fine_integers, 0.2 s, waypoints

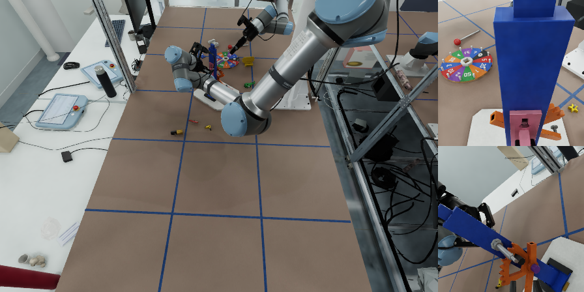R 348 -79 252, 67 59 -45, 13 -69 -71, 21. L 480 63 216, -46 -56 -69, -78 63 1, 11. Camera 383 1114 1006, 2 -57 -82, -100 -4 0
34773,-7926,25184,-21597,2141,-9165,2146,47970,6276,21610,10226,-21454,4294,1054

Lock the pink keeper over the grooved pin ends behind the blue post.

37121,-5529,25790,-23513,-3770,-11418,2100,47978,6295,21586,10226,-21454,4294,1
